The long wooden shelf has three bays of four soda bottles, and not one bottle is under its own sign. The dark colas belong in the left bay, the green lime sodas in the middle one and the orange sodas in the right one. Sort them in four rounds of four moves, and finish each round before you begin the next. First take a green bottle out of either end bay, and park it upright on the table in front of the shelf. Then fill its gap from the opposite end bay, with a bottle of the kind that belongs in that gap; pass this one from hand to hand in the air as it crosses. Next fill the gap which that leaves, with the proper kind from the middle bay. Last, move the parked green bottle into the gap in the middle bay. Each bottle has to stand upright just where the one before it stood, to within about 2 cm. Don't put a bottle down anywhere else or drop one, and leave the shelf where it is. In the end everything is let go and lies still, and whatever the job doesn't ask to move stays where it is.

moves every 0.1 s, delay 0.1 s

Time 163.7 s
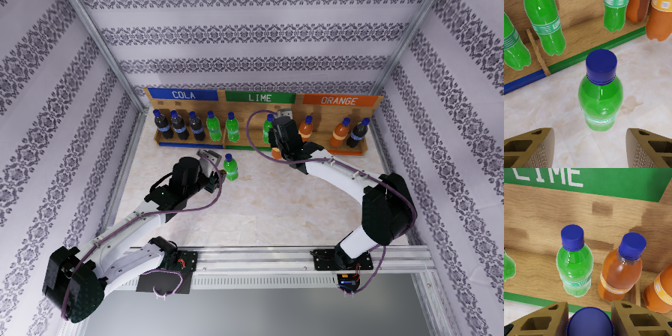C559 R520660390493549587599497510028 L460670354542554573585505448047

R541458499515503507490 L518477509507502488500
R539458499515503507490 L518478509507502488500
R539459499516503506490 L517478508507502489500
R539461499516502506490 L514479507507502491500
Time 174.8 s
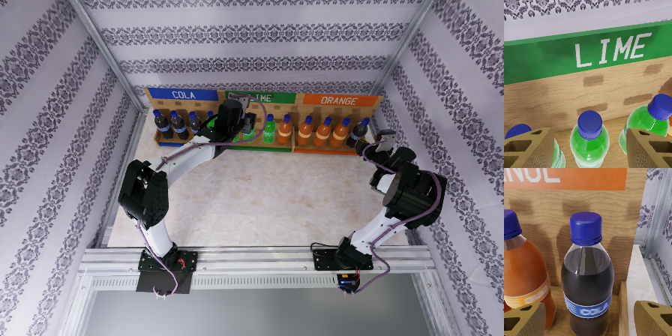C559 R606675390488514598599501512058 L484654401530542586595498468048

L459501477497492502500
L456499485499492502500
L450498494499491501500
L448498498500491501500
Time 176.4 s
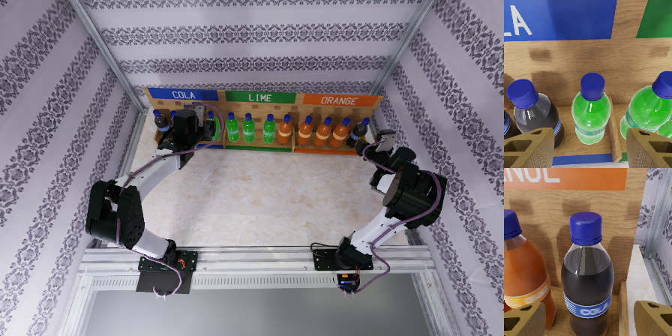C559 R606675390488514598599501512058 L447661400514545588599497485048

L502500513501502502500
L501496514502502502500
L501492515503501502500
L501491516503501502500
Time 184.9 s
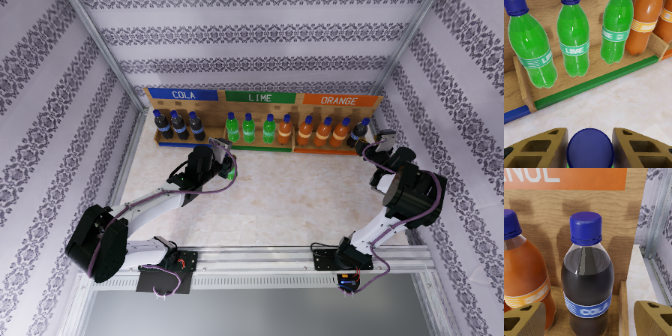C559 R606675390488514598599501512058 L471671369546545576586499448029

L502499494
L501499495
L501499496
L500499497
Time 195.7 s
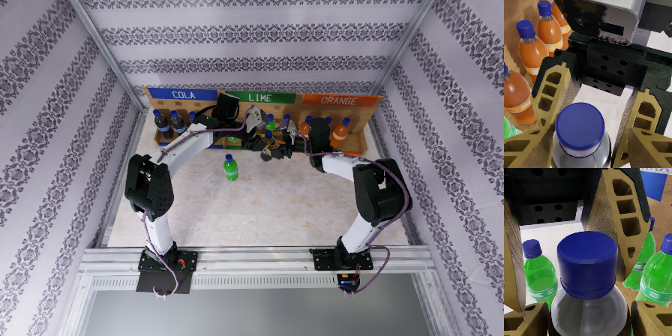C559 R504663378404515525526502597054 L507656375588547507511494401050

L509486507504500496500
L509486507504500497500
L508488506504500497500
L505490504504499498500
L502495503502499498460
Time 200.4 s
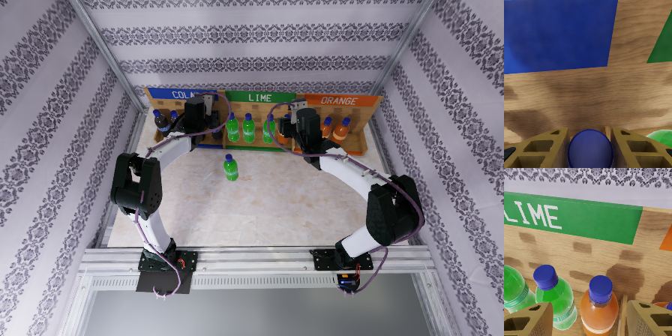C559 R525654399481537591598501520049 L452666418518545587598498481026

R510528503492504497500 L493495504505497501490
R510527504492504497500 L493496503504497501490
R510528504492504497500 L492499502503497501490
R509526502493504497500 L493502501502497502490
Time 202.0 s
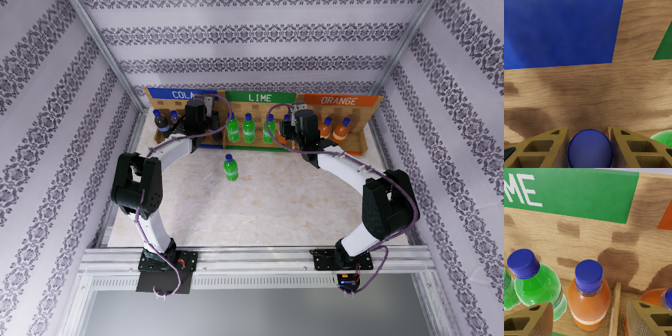C559 R528661400486544589599499516049 L451667418517544588598498482026

L497503499
L497503500
L497503499
L498503499
L498503499
L498503499
L498503499
L498503499
L498503499
L498503499
L499503499
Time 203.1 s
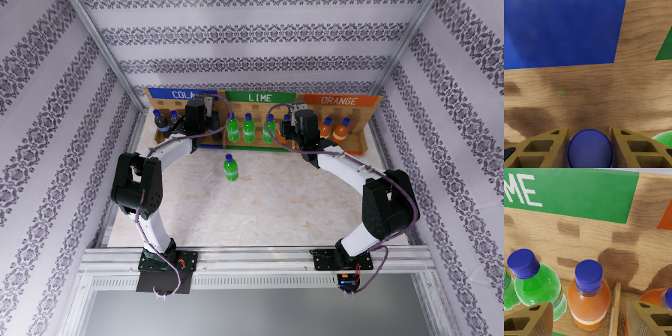C559 R528661400486544589599499516049 L451667418516543589599499483026

L499503499
L499503499
L499503499
L499502499
L499502499
R496505512 L508490501503503497523
R493512523501498500500 L516478502506505494523
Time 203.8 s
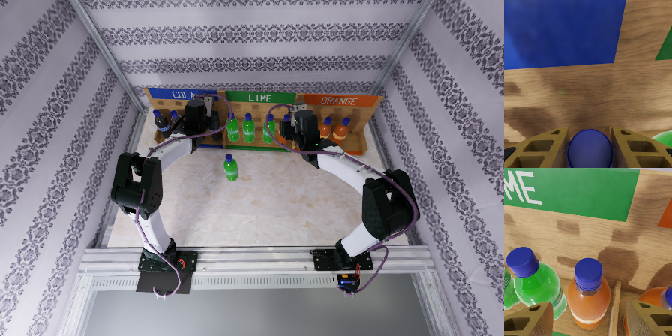C559 R528662400486545588599499516049 L451667418516543589599499483028

R491514533 L516478502506505494520
R489505538504498502500 L517477502506506493500
R489488533507498503500 L517465501506506493500
R490478527509498503500 L517452500506506493500
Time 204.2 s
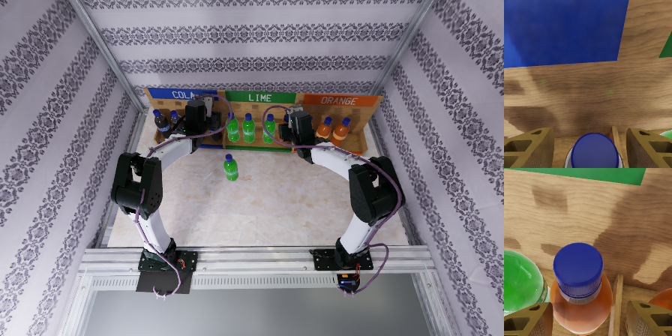C559 R528673408488550586599498515049 L451667418515544589599500484048

R493478518508499503500 L515442492506506493500
R494480513507498502500 L515429485508506492500
R494482511506498502500 L515430487510506491500
R495483510506498502500 L514435478510507491500
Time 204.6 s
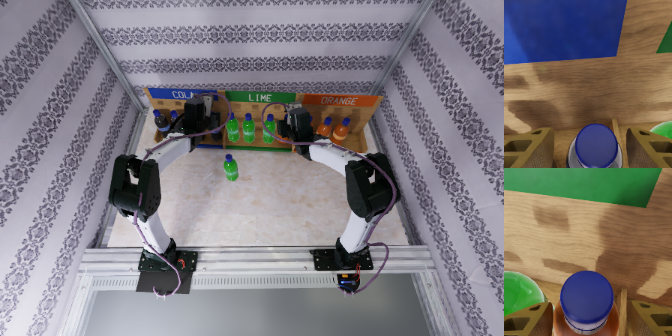C559 R527672410488548587599499514049 L450662415514546588599500484048

R494482510506498502500 L513447469509507492500
R495483510506499501500 L512458457507509493500
R495485508505499501500 L512465451505510493500
R496489505504499500500 L516469452505512493500
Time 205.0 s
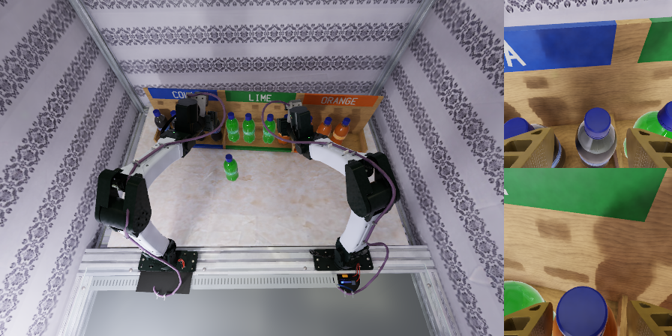C559 R527669412487545588599500515049 L447656405515544589599501483048

R498495502 L520473453505513493500
L525479452504515494500
L530482452504517494500
R499501500499499500460 L532484452504518493500
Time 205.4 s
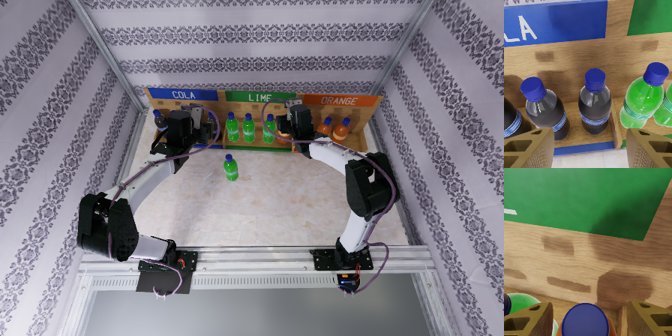C559 R526668412487543589599499515049 L446656391518545588598502479048

R499501500499500500460 L532484452504518493500
R499501500499500500471 L531485452504518493500
R499501499499500500472 L531485452503518493500
R499501499499500500472 L530486454503518493500
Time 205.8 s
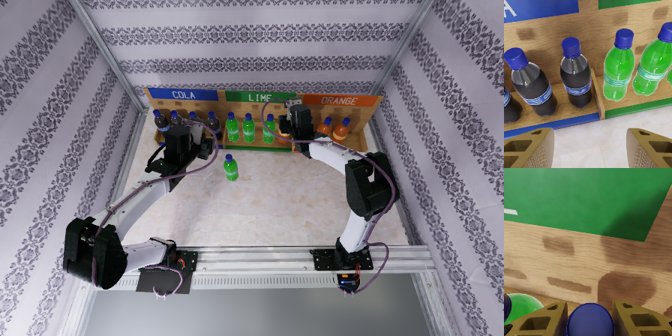C559 R526668413486543589599499516029 L449658377525546585595503470048

R500501499499500500472 L530488455502518493500
L528488458502518493500
L527489460502517493500
R498486503504500502490 L526488463502516493500
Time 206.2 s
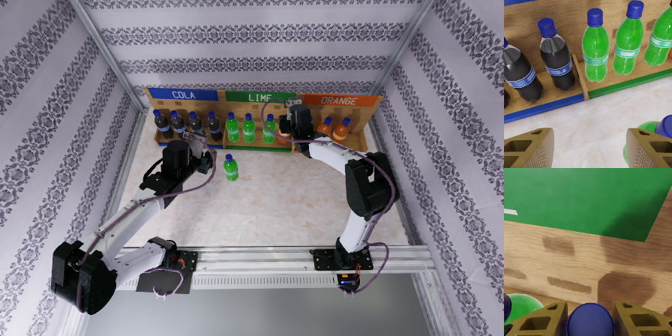C559 R526668413486543589599499516029 L451660365532547582592504462048

R497471507509500504490 L526488464501516492500
R497459502509500504490 L526489468501515492500
R497446497509500504490 L526490470501514492500
R496442485509500504490 L528492475501513492500
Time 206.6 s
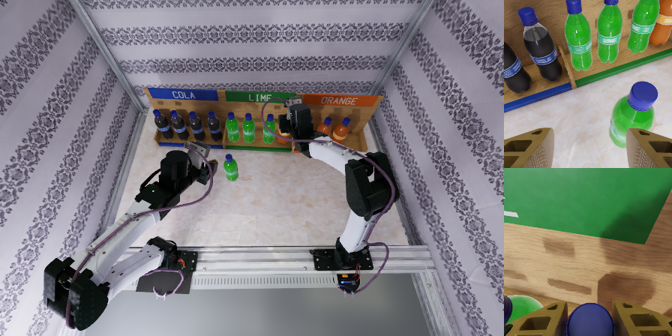C559 R526667413487544589599499516029 L454662357537548579589505455048

R497439472509501504490 L528493480502511492500
R498441459510501505490 L527492488502509491500
R498449452510501505490 L525489495503507491500
R510464451508504504490 L524484502504505490500
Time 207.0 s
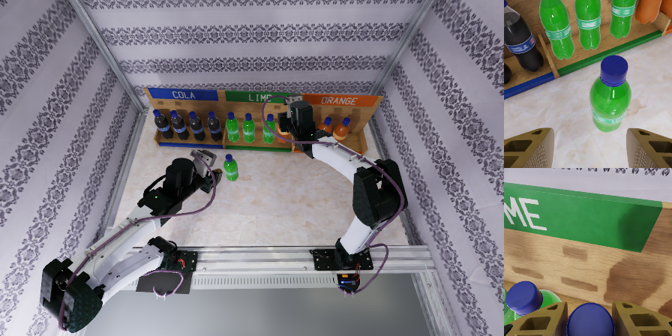C559 R523656404483541589598500519029 L457667353541552575586505450048

R520476455506506503490 L524482506505505489500
R534480464505508503490 L524480507506505488500
R543478472506509503490 L524478508506505488500
R548475482508509503490 L524477508506505487500
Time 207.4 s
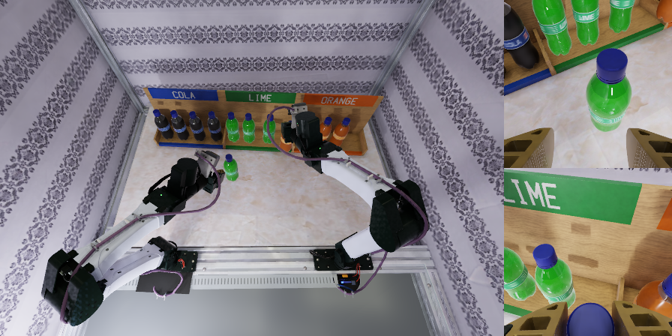C559 R528656392484543589598500518029 L459670355540553575586506450048

R554475490508509503490 L524476507506505487500
R553478492508508502490 L522473505507505487500
R548480492507506502490 L521471503507505487500
R544481490507505501490 L520472502506505487500
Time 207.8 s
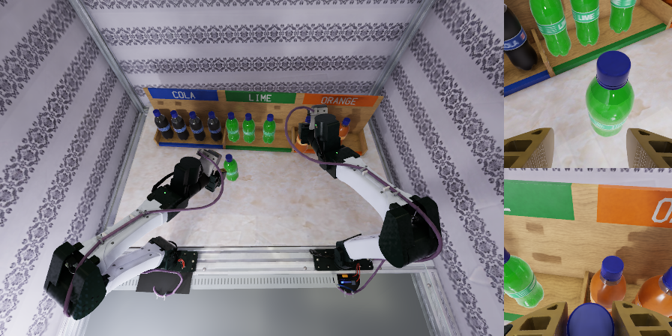C559 R546655390495542591600500506029 L460671356540553575586506450048

R543481490508505501490 L520473501506505488500
R543481490508505500490 L520474500505505488500
R543481490508505500490 L519474500505505488500
R543479491508505500490 L517475500505504489500
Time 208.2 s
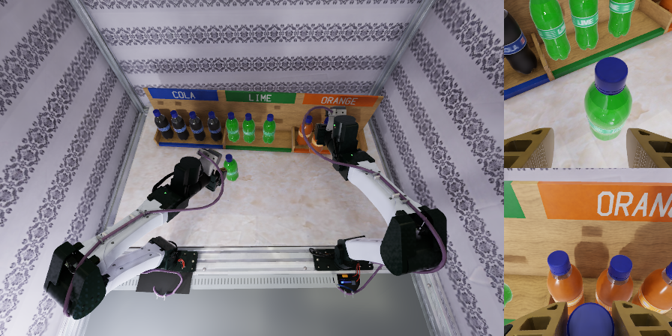C559 R561655389502542591600500497029 L461670356541551576586505449048

R542479491508505500490 L514478501504504491500
R541480490508504499490 L511482500503503493500
R540482490508504499490 L507485501503502495500
R540482490507503498490 L504488501502501497500
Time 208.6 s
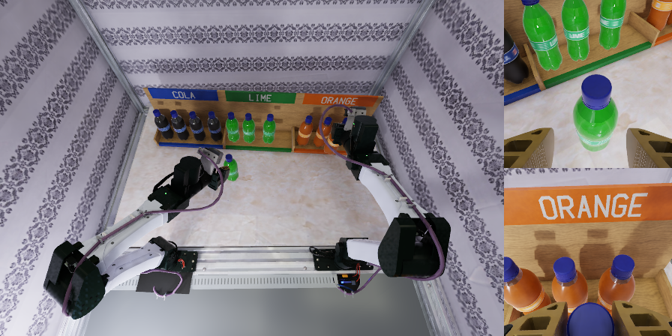C559 R577654388510542590599500489029 L464667356547546575585500447048

R540482491507503498490 L502491501
R539480492508502497490 L500494500
R538480494508502497490 L499498500
R535480502508501497490
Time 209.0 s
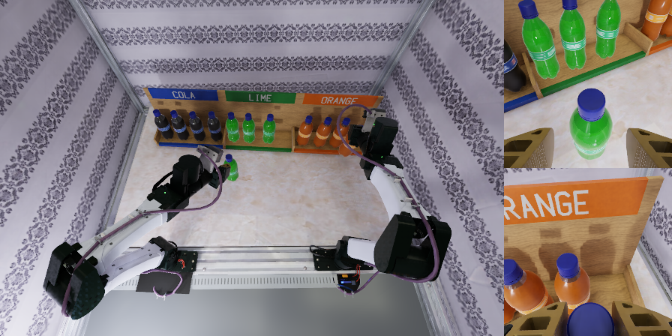C559 R592654385517542589598500481029 L465664357548544576585499447048

R534480512508500497490 L499503500
R526479528508499497490 L499502500
R520474539510498496490 L499502499
R510468546512497496490 L499502500
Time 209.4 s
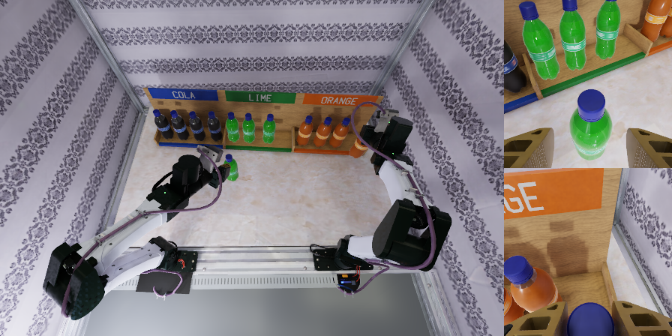C559 R602659390519547586598501478029 L465664357548544576585499447048

R506465548513498496490 L499503500
R503471545514498495490 L499503499
R502478541514499496490 L499503499
R499490529513499496490 L499503499
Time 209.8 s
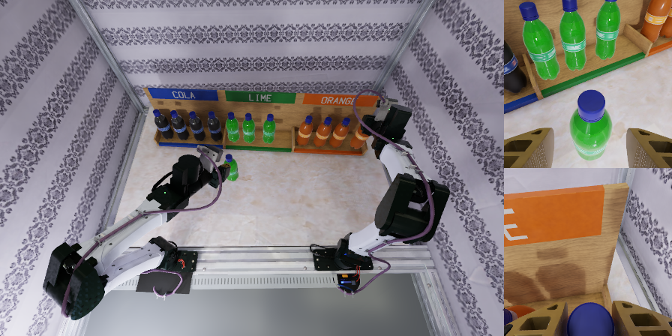C559 R605660402518546587598501480029 L465664357548544576585499447048

R499494520512500496490 L499503499
R500489513513500496490 L499503499
R500488507511501496490 L499503499
R499492503508501497490 L499503499
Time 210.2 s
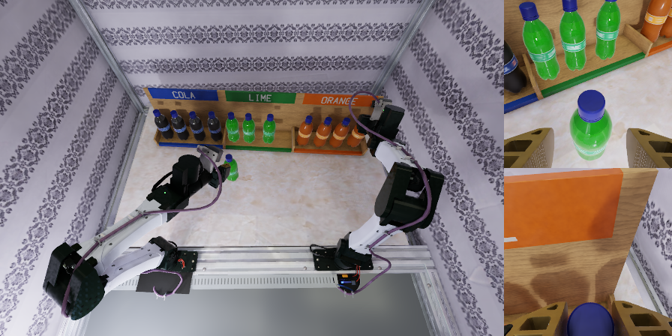C559 R605665406517544588598500480029 L465664357548544576585499447048

R498495501505501498490 L499503499
R498496500505501498490 L499502500
R498497500504501498490 L499502500
R497499499503501499490
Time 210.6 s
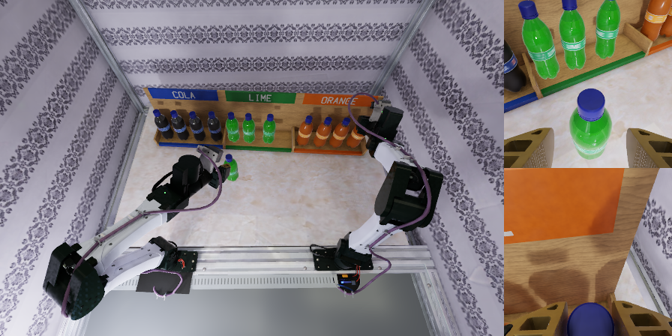C559 R605667406517545587598501480029 L465664357548544576585499447048

R497499500503501499490
R497500499
R497501499502501499490
R497500499
R497500499
R497500499
R497500499
R497500499
R497500499
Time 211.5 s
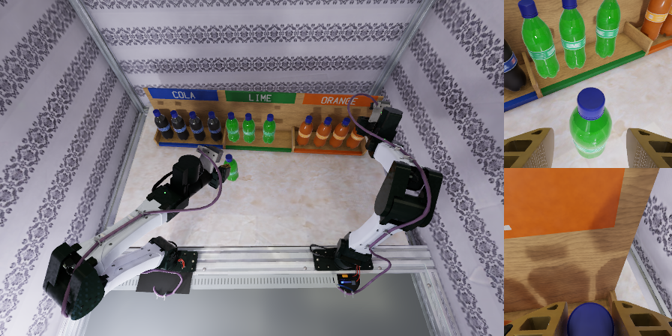C559 R605667406518545587598500480029 L465664357548544576585499447048

R498500498
R499501498
R500501498
R500501497
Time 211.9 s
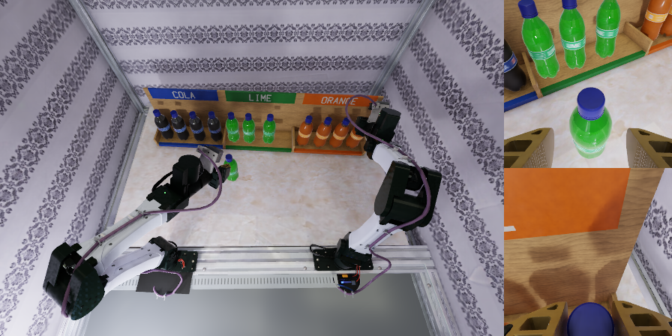C559 R604667406518543588598500480029 L465664357548544576585499447048

R500501497
R502493497501501499520 L507507510
R504486497503501498520 L513514519
R504486497503501498518 L518517528
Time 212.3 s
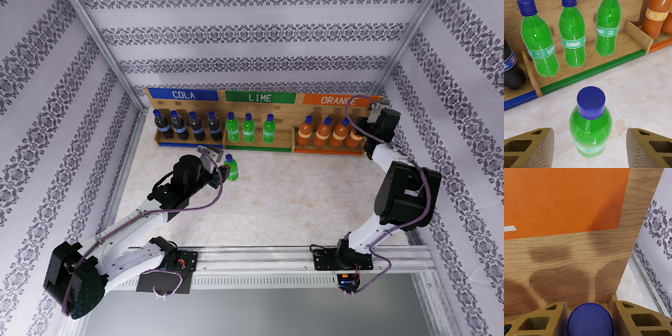C559 R604668406518543588598500480047 L466668358547548574585499447048

R504485498503501498500 L520509532504500498500
R504475497503501498500 L518493528508500495500
R504466496502501498500 L516485523509500494500
R503458493 L511482516509500495500
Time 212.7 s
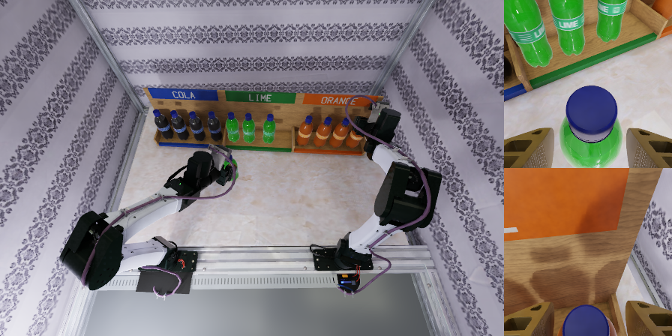C559 R604664405518542589598499480047 L470675365546550573585499447048

R503454491 L508484512507500496500
R502459485 L506487508506500497500
R501468479 L505490507505500497500
R500480476 L504491506504500498500
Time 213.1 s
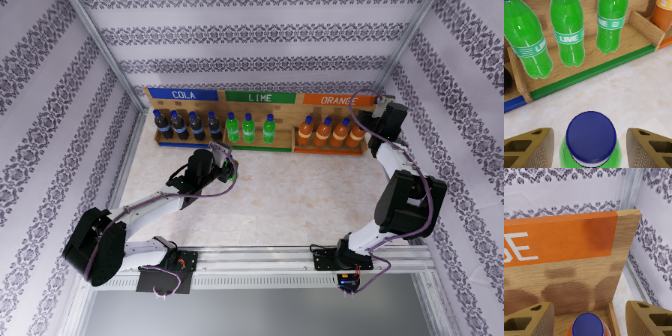C559 R603654403519539590598499480047 L471673366547548574585499447048

R499488475 L504492506504500498500
R499497474497501500500 L503493505503500498500
R500503474495501501500 L502495503503500499500
R501503476495501501500 L502497502502500499460
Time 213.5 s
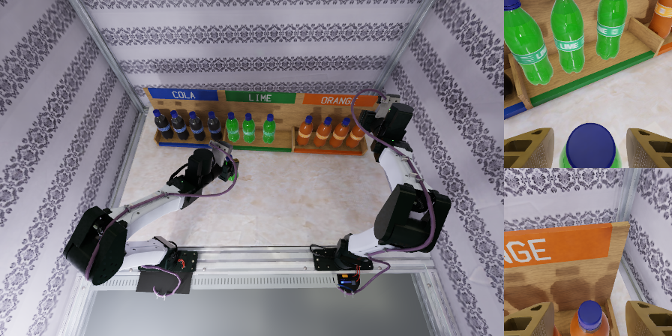C559 R601650397519538591598499480047 L471672367548545575585499447048

R502501478496501500500 L501499501501500500460
R502500479497501500500 L500501500500500500472
R503501479497501500500 L500501500500500500472
R503501481497500500500 L500501500500500500472
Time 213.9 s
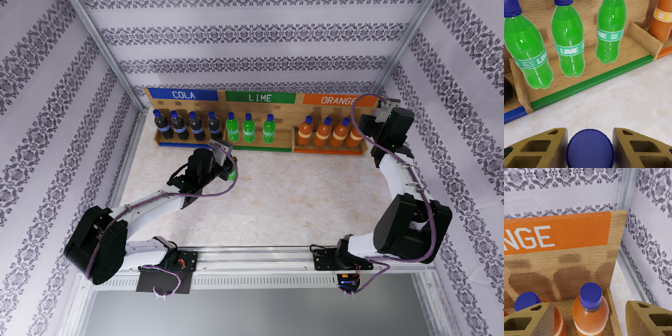C559 R600650392519538590598499480047 L472671367548544576585499447029

R503501482497500500500
R503500483497500500500 L502488504504500497490
R502501484497500500500 L505475507508500495490
R502501485497500500500 L508462509508500495490
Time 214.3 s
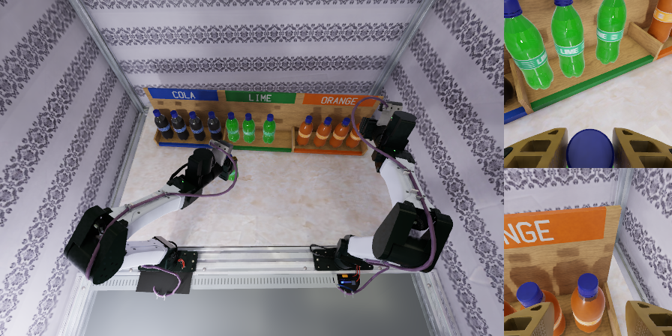C559 R600649389520538590598499479047 L472671367548544576585499447029

R502502485496500500500 L511448511508500495490
R502502488496500500500 L519440514507499495490
R503503490496500500500 L524442514505499496490
R503503492497500500500 L529460514502497497490
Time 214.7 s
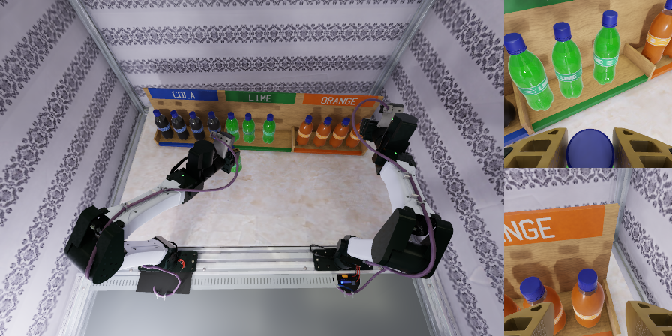C559 R600648387520538590598499479047 L478657372551537578584500446029

R503504492497500500500 L532479515499495498490
R504503493497500500500 L533491516497493498490
R504501493 L533493517498492497490
R502500495 L532487519499490496490
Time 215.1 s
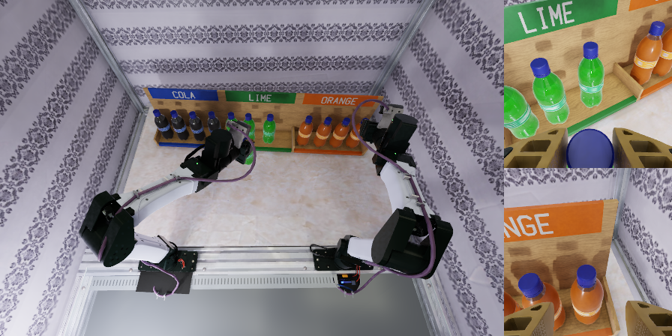C559 R601650386521539589597499478047 L491656376549540578584501446029

R500499497 L533481520501489495490
L533478521502489494490
L533479520501488494490
R499498501 L531482520501488494490
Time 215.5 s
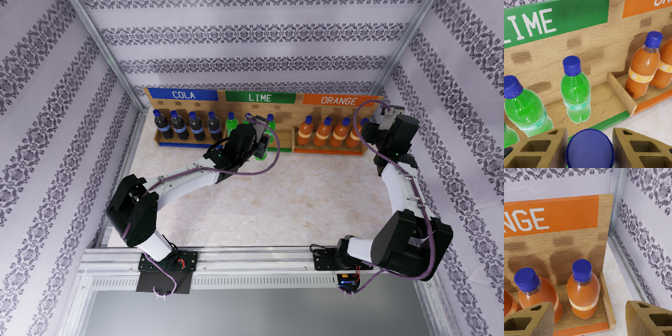C559 R601650385521541589597499478047 L504654382545539581587501451029

R499497501 L531484520500488495490
R499497501 L530485520500489495490
R500497501 L530486520500489496490
R500497501 L527486523500490496490
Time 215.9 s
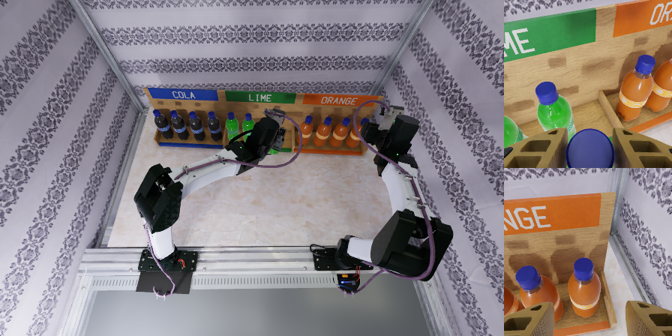C559 R601650385520541589598499479047 L518653388540538583590499457029

R500497501 L525487526499490497490
R500497501 L518488532499491497490
R500497501 L513490536499492498490
R501497501 L504493540499494498490
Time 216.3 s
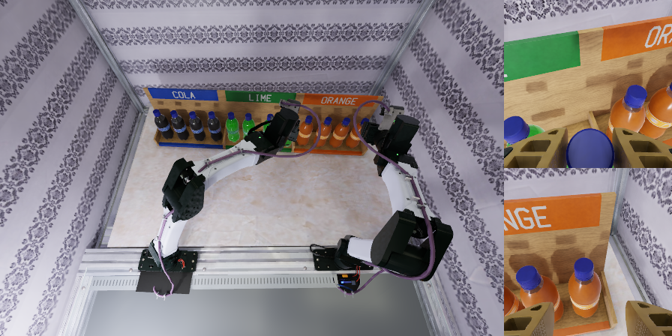C559 R601650385520541589598499479047 L529651397537537585592498461029

R501497501 L498495543499495499490
R500497501 L489503544499495499490
R500497501 L487509542499496499490
R501497501 L489520529
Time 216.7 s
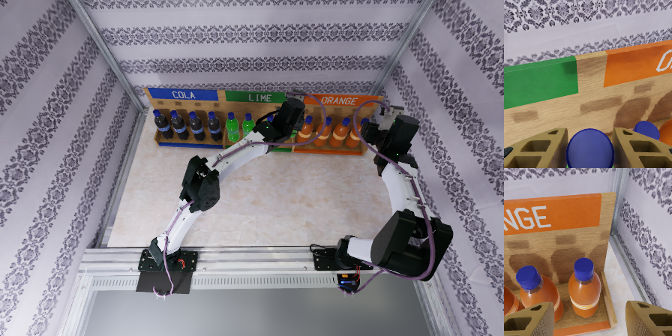C559 R601650385520541589598499479047 L531653409533536587594497465029

R501497501 L495524516
R500497501 L499517507
R500497501 L500513503500501499490
R500498501 L499510503500501499490
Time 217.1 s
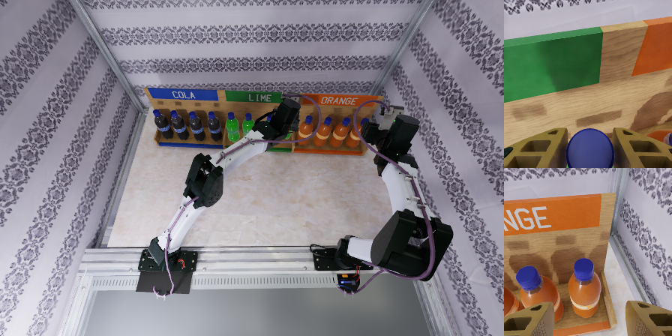C559 R601650385520541589598499479047 L529662412531541586594499466029

L498509503500501499490
L498510503499501500490
L498508503
L498506503500500500490
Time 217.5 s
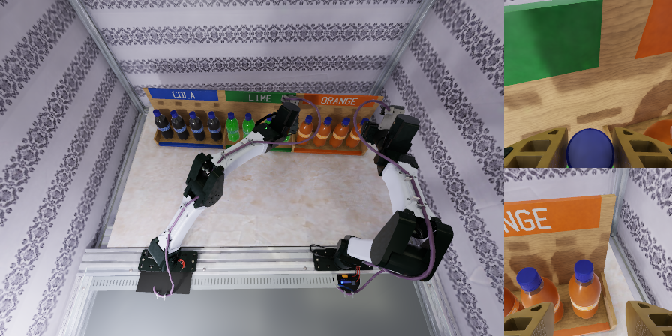C559 R601650385520541589598499479047 L529665412531543585594500465029

L497508503499500500490
L497509503
L496511502498500501490
L496509502
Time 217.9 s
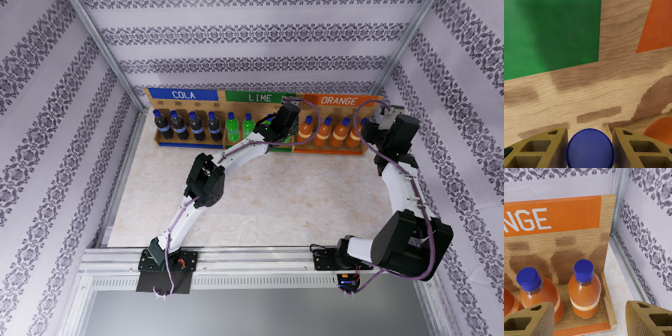C559 R601650385520541589598499479047 L529667412531544584594501465029

L497506503
L497505502
L496504502
L496504502
L496505503
L497504502
L497504502
L497504502
L497504502
L497504502
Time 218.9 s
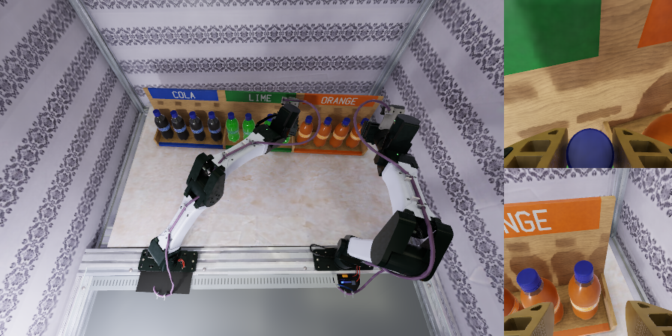C559 R601650385520540589598499479047 L529667412531544584594500465029

L497504501
L497504501
L497504500
L498504500
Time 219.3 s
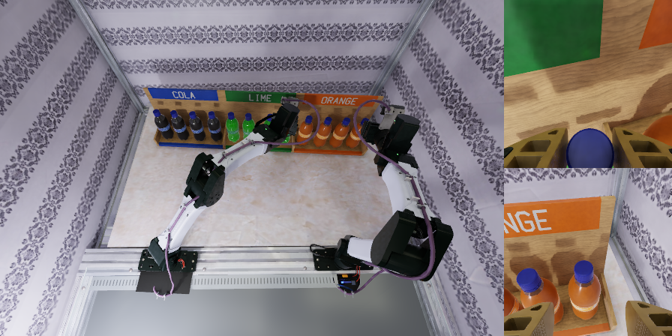C559 R601650385520540589598499479047 L529667412532544584594500465029

L497504500
L498504499
L500497497500500500520
L503491495501501500520
L503491495501501500518
